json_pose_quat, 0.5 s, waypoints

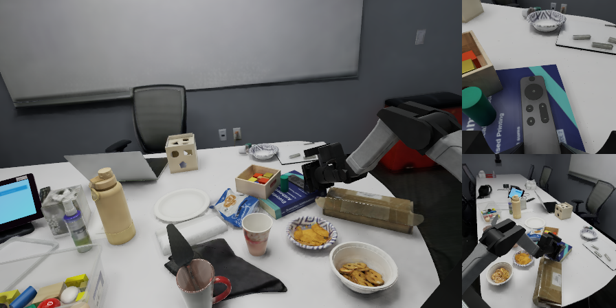R 612 -110 52, 85 -21 -49, -24 -97 1, 44. Camera 17 596 620, 77 -48 -41, -56 -82 -10
{"arm": {"position": [0.612, -0.110, 0.052], "rotation": [0.063, 0.857, -0.102, 0.502], "gripper": 0.044}}

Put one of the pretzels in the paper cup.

{"arm": {"position": [0.621, -0.110, 0.056], "rotation": [0.061, 0.850, -0.098, 0.514], "gripper": 0.056}}
